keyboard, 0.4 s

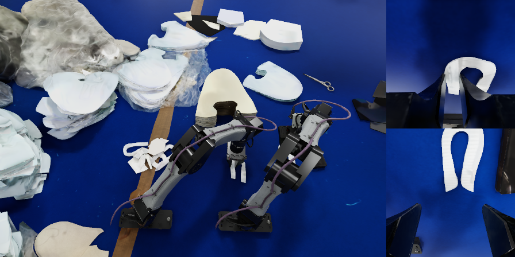R 402 870 441, 0 97 23, 100 1 -3, 86. L 168 956 423, -2 100 0, 99 2 -11, 19. Camera 969, -1 84 54, 100 1 0

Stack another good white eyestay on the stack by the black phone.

L> a2 r18 z12
